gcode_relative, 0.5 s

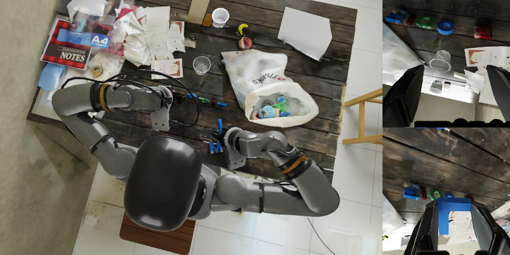R 170 -88 154, 23 39 -89, -51 83 23, 31. L 235 76 183, 39 -17 -90, -6 98 -21, 61. Camera 60 -26 800, 15 4 -99, 26 -97 0

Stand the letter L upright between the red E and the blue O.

T1 G91 G1 X-3.9 Y28.8 Z23.0 A4.1 B-7.6 C14.2 S0.0
T2 G91 G1 X-25.2 Y-21.7 Z34.6 A-15.9 B7.5 C-10.9 S61.0
